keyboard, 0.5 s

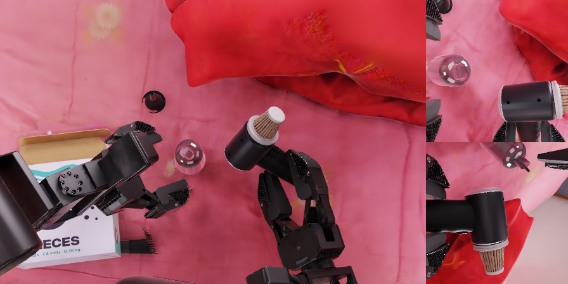R 105 902 136, -27 25 93, 56 -74 37, 41. L -63 919 145, 57 75 34, 50 1 -87, 72. Camera 994, 0 98 19, 100 0 0

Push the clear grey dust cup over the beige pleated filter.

R> x41 L> d25 f33 w14
